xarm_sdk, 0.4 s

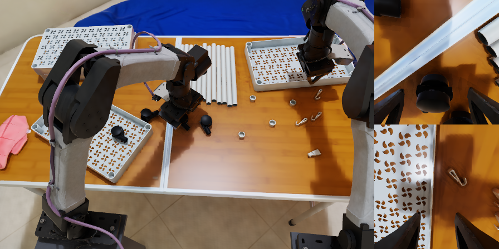R 482 -279 71, 3 -16 -99, -97 -23 1, 39. L 333 92 26, 1 0 -100, 84 -55 1, 71. Camera -73 2 704, 49 9 -87, 10 -99 -5
right.set_servo_cartesian([482.3, -279.3, 71.2, 179.5, -9.4, -76.4])
right.set_gripper_position(373)
left.set_servo_cartesian([332.8, 91.9, 26.4, 179.3, -0.3, 56.9])
left.set_gripper_position(677)

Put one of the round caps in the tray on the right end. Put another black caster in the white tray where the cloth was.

right.set_servo_cartesian([434.4, -250.4, 58.2, 180.3, -0.6, -65.8])
right.set_gripper_position(418)
left.set_servo_cartesian([331.1, 93.3, 23.0, 179.5, 0.0, 57.9])
left.set_gripper_position(682)
